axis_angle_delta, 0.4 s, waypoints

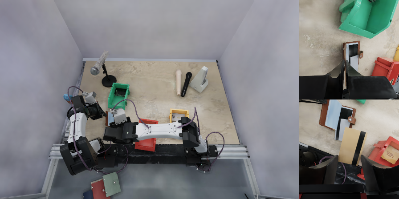R 96 163 134, 61 28 -74, 38 -92 -3, 56. L 218 300 76, 53 -35 -77, 12 -87 48, 2. Camera -161 20 962, 48 -1 -87, 0 -100 1

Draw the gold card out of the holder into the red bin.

right position: -1.4 -6.8 -0.2; rotation: -0.27 0.31 -0.91 14.2; gripper: 5.1
left position: -0.3 -0.2 -0.2; rotation: -0.24 0.97 0.01 1.1; gripper: 0.0
